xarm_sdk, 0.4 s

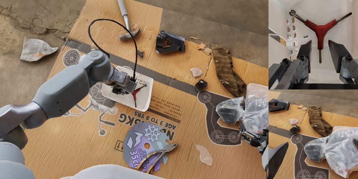R 423 -323 232, 79 22 -57, 26 -97 0, 101. L 475 146 51, 14 -33 -93, -97 14 -19, 27. Camera 97 22 1197, 32 9 -94, 26 -97 0
right.set_servo_cartesian([423.5, -322.9, 231.9, -179.9, -55.4, 15.1])
right.set_gripper_position(850)
left.set_servo_cartesian([474.8, 146.0, 51.3, -168.3, -17.6, -101.9])
left.set_gripper_position(228)

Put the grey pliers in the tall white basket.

right.set_servo_cartesian([416.3, -311.0, 225.9, -183.0, -54.4, 21.8])
left.set_servo_cartesian([472.3, 145.9, 70.8, -168.3, -17.3, -102.0])
left.set_gripper_position(237)
